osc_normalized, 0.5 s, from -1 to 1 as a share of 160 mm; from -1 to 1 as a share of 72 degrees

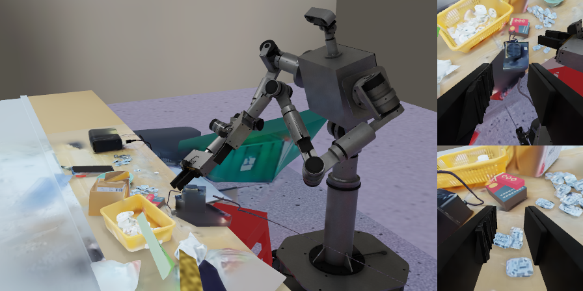R 603 18 51, 81 32 -50, 26 -95 -18, 31. L 503 202 217, 52 -25 -82, -43 -90 0, 38. Camera 1035 1682 831, -32 -88 -34, -94 34 0

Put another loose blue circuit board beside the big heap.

[0.007, 0.001, -0.024, 0.000, 0.000, 0.000, 0.17, -0.034, 0.049, 0.003, 0.002, 0.007, 0.007, -0.03]
